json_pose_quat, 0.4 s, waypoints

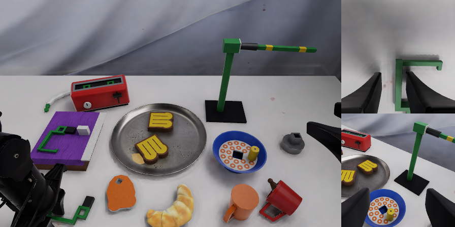R 266 -250 245, 82 48 -32, 53 -84 9, 60. L 216 242 19, -1 0 -100, 98 -19 -1, 26. Camera 17 -5 497, 73 0 -68, -1 -100 -1
{"right": {"position": [0.266, -0.250, 0.245], "rotation": [0.125, -0.775, -0.250, -0.567], "gripper": 0.060}, "left": {"position": [0.216, 0.242, 0.019], "rotation": [0.002, -0.770, -0.638, 0.004], "gripper": 0.026}}

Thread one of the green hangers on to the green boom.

{"right": {"gripper": 0.062}, "left": {"position": [0.219, 0.241, 0.015], "rotation": [0.000, -0.772, -0.636, 0.002], "gripper": 0.025}}
